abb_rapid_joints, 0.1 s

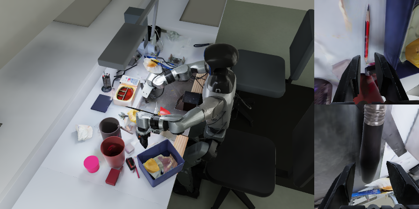R joints -83 -4 84 67 -10 51 65, 388 -131 19, 23 -45 -86, 94 -12 32, 44. L joints -94 73 -105 26 4 -40 -74, 278 291 55, -8 24 -97, -65 73 24, 18. Camera 12 896 1125, 20 -62 -76, -95 -31 0
T_ROB_R: MoveAbsJ [-82.8,-4.2,83.8,67.1,-10.3,51.5,65.5], vmax, fine, tool0;
T_ROB_R: g_MoveTo 44.5;
T_ROB_L: MoveAbsJ [-94.3,72.7,-105.3,25.8,4.3,-40.0,-73.6], vmax, fine, tool0;
T_ROB_L: g_MoveTo 17.7;

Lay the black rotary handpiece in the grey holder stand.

T_ROB_R: MoveAbsJ [-82.2,-2.8,83.6,70.9,-10.1,49.1,64.8], vmax, fine, tool0;
T_ROB_R: g_MoveTo 44.2;
T_ROB_L: g_MoveTo 16.7;
